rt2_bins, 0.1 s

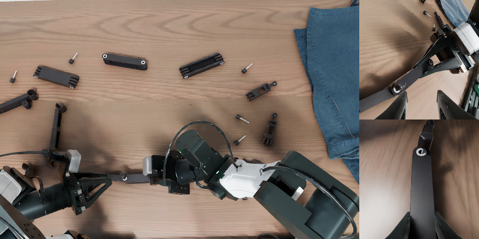R 190 101 29, -2 81 -59, 100 2 0, 19. L 172 210 101, 38 -84 -38, -50 -53 68, 28. Camera 30 19 907, 34 1 -94, -2 -100 -2

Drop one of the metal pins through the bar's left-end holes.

0 128 128 128 128 128 128 238 128 127 128 127 138 128 176
